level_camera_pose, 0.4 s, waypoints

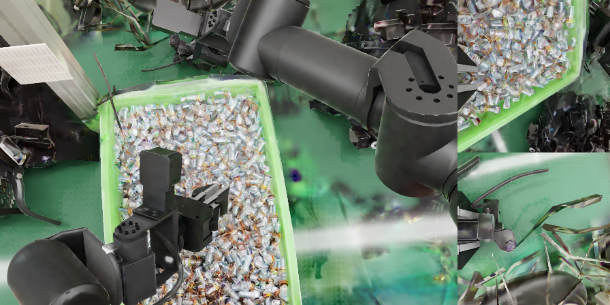R -64 833 425, -39 88 27, 24 -18 95, 26. L -17 737 126, 49 71 51, 87 -38 -31, 13. Camera 860, 0 97 26, 100 0 0
R484708356461588527524482595026 L496684282549571551587462469013

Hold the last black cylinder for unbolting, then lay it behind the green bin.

R486704356461588527524481595041 L493681280548571551588462470060
